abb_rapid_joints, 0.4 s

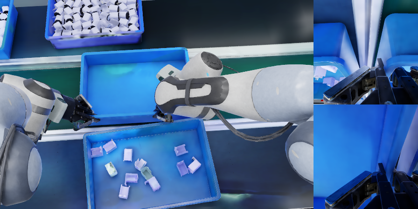R joints 3 26 27 -125 32 156 -94, 501 -4 77, -2 44 -90, -100 -3 1, 12. L joints -15 22 14 -129 -64 127 140, 505 210 71, -1 -64 -76, 100 0 -2, 11. Camera 51 31 1081, 44 -4 -90, -8 -100 0
T_ROB_R: MoveAbsJ [2.5,26.2,27.1,-124.7,31.8,155.8,-93.5], vmax, fine, tool0;
T_ROB_R: g_MoveTo 11.9;
T_ROB_L: MoveAbsJ [-14.9,21.6,14.5,-129.2,-64.4,127.1,139.9], vmax, fine, tool0;
T_ROB_L: g_MoveTo 11.3;

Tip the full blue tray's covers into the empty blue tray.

T_ROB_R: MoveAbsJ [2.3,28.4,27.9,-123.4,34.1,159.1,-94.4], vmax, fine, tool0;
T_ROB_R: g_MoveTo 0.1;
T_ROB_L: MoveAbsJ [-14.8,23.2,14.4,-127.4,-64.4,128.3,141.1], vmax, fine, tool0;
T_ROB_L: g_MoveTo 0.0;
